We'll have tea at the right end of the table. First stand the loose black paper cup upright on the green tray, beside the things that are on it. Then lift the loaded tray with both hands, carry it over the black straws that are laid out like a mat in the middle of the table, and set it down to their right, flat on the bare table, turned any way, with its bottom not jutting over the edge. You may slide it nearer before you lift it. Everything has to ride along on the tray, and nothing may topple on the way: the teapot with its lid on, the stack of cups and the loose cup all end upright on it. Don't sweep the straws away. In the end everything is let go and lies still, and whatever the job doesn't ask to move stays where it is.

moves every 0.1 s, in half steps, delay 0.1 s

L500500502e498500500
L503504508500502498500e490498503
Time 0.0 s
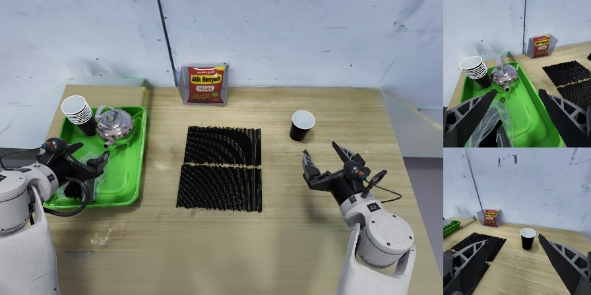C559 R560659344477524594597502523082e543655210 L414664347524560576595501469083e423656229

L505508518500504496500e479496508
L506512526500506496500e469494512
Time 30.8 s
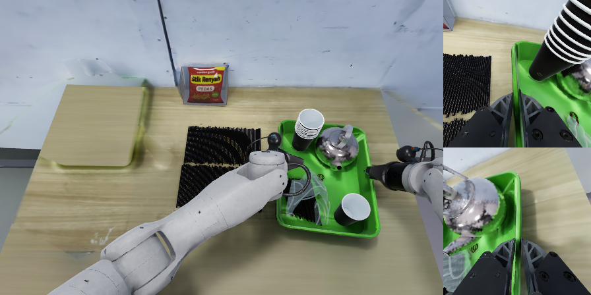C559 R606696342481584550595529487010e601606239 L543697358530575559595477481010e460637272

R510522497 L508516499
R506516498 L504512500
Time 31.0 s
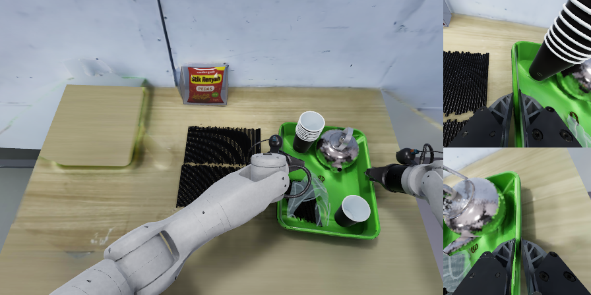C559 R607698342481585550595529487010e601607240 L543699358530575559596477481010e461637272

R506516498 L502512500
R504512498 L502506500e499492510
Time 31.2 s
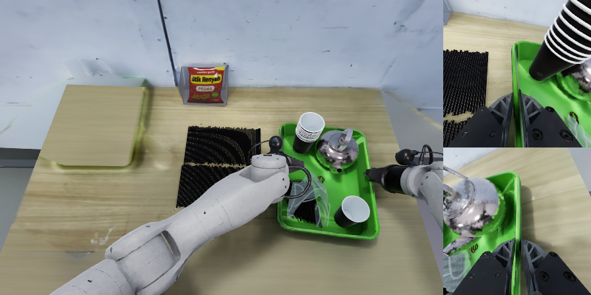C559 R607699342481585550595529487010e600608241 L544700358530575559595477481010e462637272

R504508498 Le497494510
R502504498
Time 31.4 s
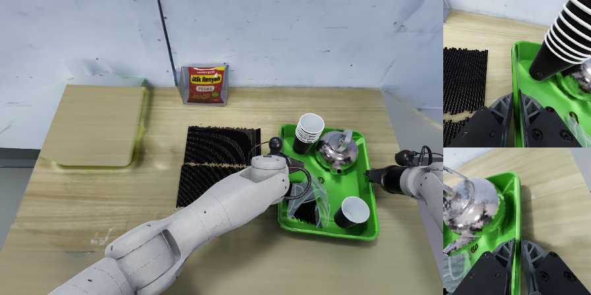C559 R607700342481585550595529487010e600608241 L544700358530575559595477481010e462636273

R502504498
R502502498
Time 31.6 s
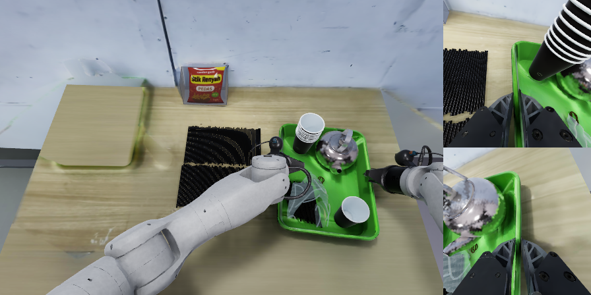C559 R607700342481585550595529487010e600608241 L544700358530575559596477481010e462636273

R502504498
R502502498
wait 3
R502504498 L500504500
R502508498 L500508500
R502508498500500500520 L498508500500500500520
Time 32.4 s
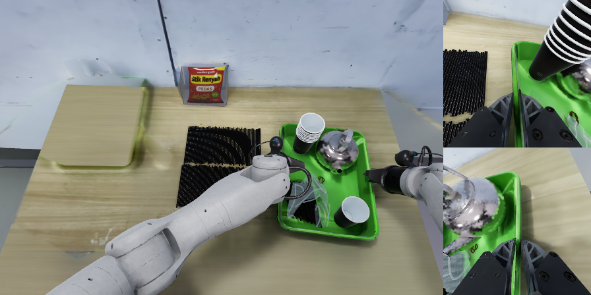C559 R607700342481584550595529487010e600608241 L544700358530575559596478480010e462636273

R500506498498500500520 L498506498498500500520
R498504498498500502516 L498504498498500500516
